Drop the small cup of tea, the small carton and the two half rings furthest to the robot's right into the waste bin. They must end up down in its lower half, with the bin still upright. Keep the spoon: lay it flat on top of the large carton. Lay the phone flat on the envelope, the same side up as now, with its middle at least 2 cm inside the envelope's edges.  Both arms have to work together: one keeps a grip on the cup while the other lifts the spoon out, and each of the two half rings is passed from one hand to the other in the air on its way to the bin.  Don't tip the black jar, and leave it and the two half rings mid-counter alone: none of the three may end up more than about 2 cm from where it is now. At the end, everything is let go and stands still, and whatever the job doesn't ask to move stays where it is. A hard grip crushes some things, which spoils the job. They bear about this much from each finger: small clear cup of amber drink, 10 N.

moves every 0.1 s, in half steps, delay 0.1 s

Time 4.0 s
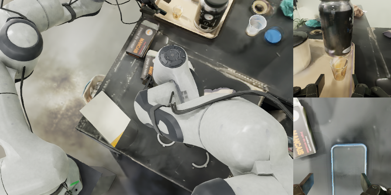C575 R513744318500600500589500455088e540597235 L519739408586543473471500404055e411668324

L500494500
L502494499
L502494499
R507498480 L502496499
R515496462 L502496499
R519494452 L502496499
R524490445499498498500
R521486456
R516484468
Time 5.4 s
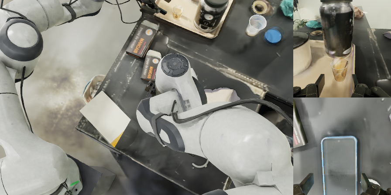C575 R516744312502600500589499455088e539595231 L519739408587542473471500404055e411668324

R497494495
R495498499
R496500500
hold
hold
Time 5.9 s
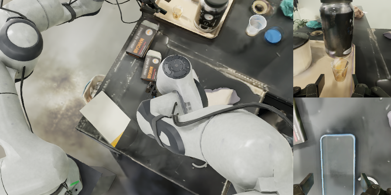C575 R516743310501600500590499456088e539594230 L519739408587542473471500404055e411668324

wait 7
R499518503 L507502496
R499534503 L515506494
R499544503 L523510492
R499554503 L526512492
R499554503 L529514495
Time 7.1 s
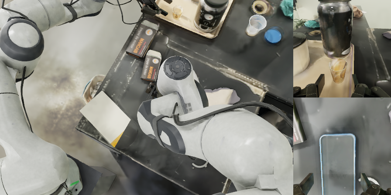C575 R516745310500600500589500455088e540595231 L521739406586543472469499405055e412667324

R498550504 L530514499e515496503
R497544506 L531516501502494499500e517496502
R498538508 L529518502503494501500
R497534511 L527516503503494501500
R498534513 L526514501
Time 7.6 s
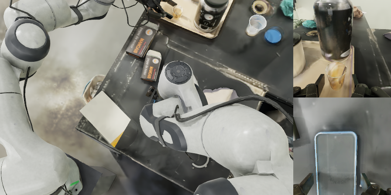C575 R516751309499600499590501457088e541597234 L526742405586542472470499405055e415667325

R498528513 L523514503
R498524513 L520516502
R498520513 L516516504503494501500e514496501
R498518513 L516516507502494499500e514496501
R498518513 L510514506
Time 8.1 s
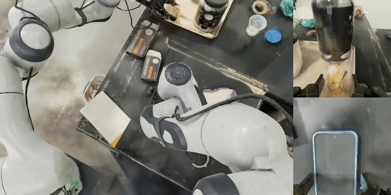C575 R516752309499600500590500457088e541599236 L530744404587541473471498404055e417668325

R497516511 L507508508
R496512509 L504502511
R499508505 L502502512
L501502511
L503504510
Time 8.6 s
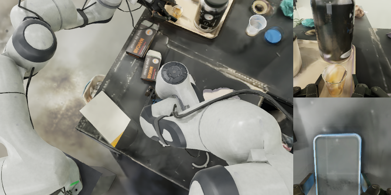C575 R515755311500600499590499456088e540600238 L530744404587542473471498404055e418667325

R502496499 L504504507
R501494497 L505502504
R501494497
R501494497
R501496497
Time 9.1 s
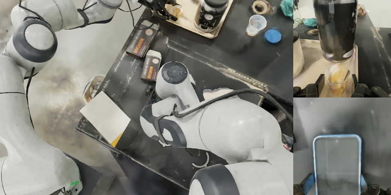C575 R515755311500600499590499455088e541601239 L530745405587543475472499404055e418667325

R501496497
R501496497
R501496497
R501496497500500500460 L499500498500500500484
R501496497500500500460 L499500498500500500484
R501496497500500500460 L499500498500500500485
R502496496500500500460 L499500498
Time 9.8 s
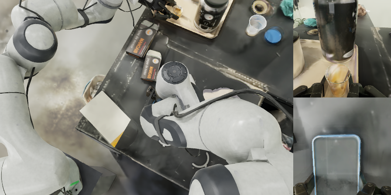C575 R515755311500600500590499456078e541601239 L531745405587543475472499404039e418667325

R502496496500500500460
R502496496500500500460
R501496497
R501496497
R501496497
R501496497
R502484499 L498494501
R502474499 L498490501
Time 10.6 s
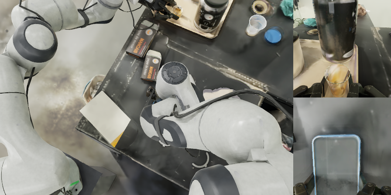C575 R515755311501600500590499456078e540600238 L531745405587543475472499404039e418667325

R500456500 L497484499500502500500
R501440497 L497480499
R481422488498486501490 L499472498502504499500
R463410480498470501490 L498468497502506496500
R427430465497446499490 L499460494502508496500
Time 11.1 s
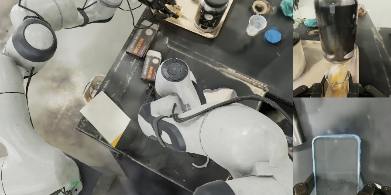C575 R513745311500600501591500459078e539596232 L530743405587543475472501404039e418666325

R401456455497428499490 L499456494504510495500e500478500
R382480450496418500490 L498450492504510495500
R373494451496412500490 L498446492504512495500
R371498456496410500490 L497436490506512494500
R370498461497408499490 L496422489506514494500
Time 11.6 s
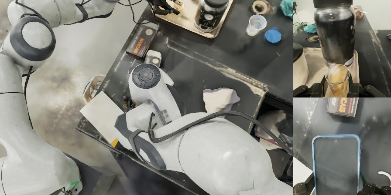C575 R492739302500600501600500507078e534592226 L531735406587542473468506405039e417662325

R370498466497406499490 L485414469505518493500
R369502469498406501490 L474410446505520493500
R376514476497414502490 L455424413501522495500
R383526484497422502490 L439438385501522497500
R414552498495446503490 L428450366497524499500
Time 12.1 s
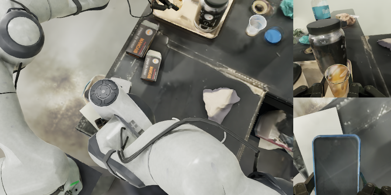C575 R471738292502600503581496559078e529593227 L527723398585541467459511409039e410653323

R440574509493468504490 L424454355497524499500e385426460
R464578518491484505490 L424454355497524499500e390432452
R474576524492492507490 L427454355498524501500
R474564527495496507490 L427460360502524503500
R473554525497498506490 L427466364503524505500
